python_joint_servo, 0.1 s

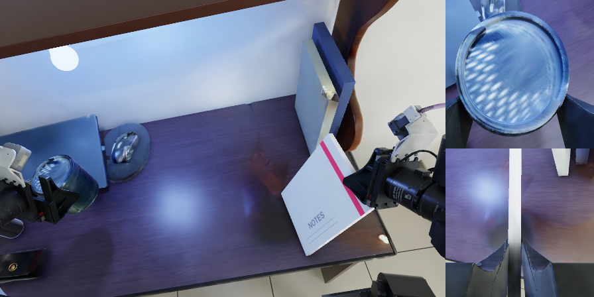R joints -14 37 45 -45 -29 7, 214 -211 225, 80 30 -52, 10 -92 -39, 12. L joints 46 85 76 -55 53 57, 305 397 228, 76 -36 -54, -42 -91 1, 84. Camera 2 -3 738, 55 5 -84, -13 -98 -14
right.servo_j([-0.238, 0.650, 0.794, -0.784, -0.507, 0.127])
right.gripper.move(0.012)
left.servo_j([0.812, 1.475, 1.323, -0.960, 0.923, 0.998])
left.gripper.move(0.084)

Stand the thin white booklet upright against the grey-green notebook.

right.servo_j([0.163, 0.694, 0.927, -0.807, 0.033, 0.301])
right.gripper.move(0.000)
left.gripper.move(0.068)
